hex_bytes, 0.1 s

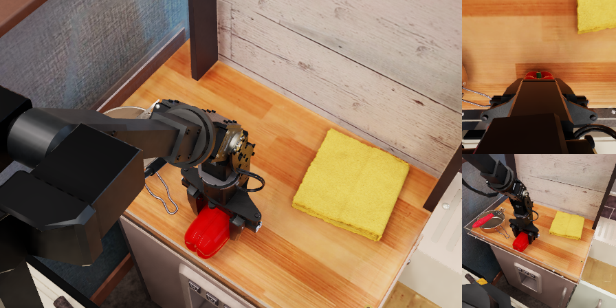R -12 583 292, 0 100 0, 81 0 -59, 42. Camera 614, 0 84 54, 100 0 0

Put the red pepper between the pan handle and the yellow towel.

7FD7F97FF7FD7FC7F0000
